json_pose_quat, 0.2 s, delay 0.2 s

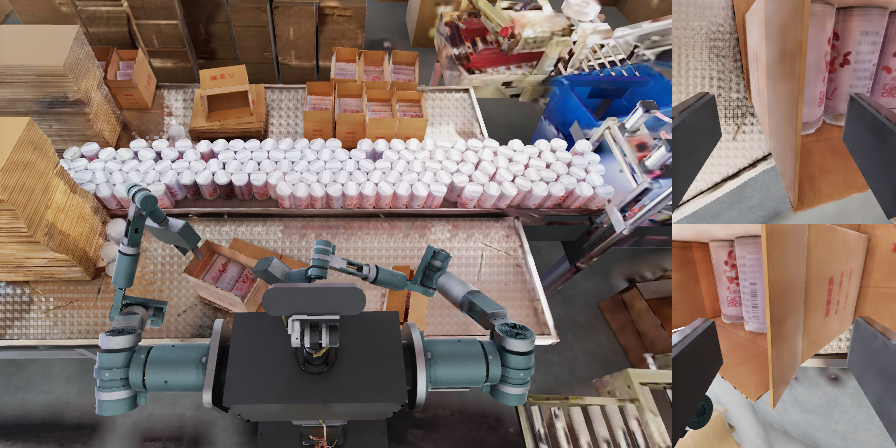R 307 172 237, 27 61 -75, -31 -68 -66, 60. L 411 405 230, -13 -27 -95, -40 -87 30, 61. Camera -179 -14 1314, 54 -3 -84, -2 -100 2
{"right": {"position": [0.307, 0.172, 0.237], "rotation": [0.347, -0.915, 0.195, -0.074], "gripper": 0.060}, "left": {"position": [0.411, 0.405, 0.230], "rotation": [0.147, 0.965, -0.213, -0.035], "gripper": 0.061}}

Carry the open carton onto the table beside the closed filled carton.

{"right": {"position": [0.310, 0.182, 0.215], "rotation": [0.346, -0.915, 0.196, -0.071]}, "left": {"position": [0.410, 0.405, 0.213], "rotation": [0.147, 0.965, -0.213, -0.036], "gripper": 0.060}}
